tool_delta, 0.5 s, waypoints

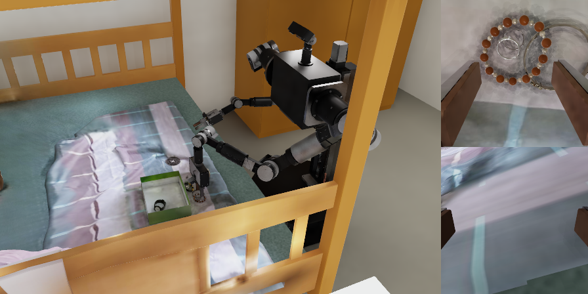R -147 1237 2029, -88 37 -30, -20 30 93, 74. L -101 1257 1455, 0 100 0, -42 0 91, 45. Camera 1308, 0 56 83, 100 0 0

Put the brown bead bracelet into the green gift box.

L503500515500500500525
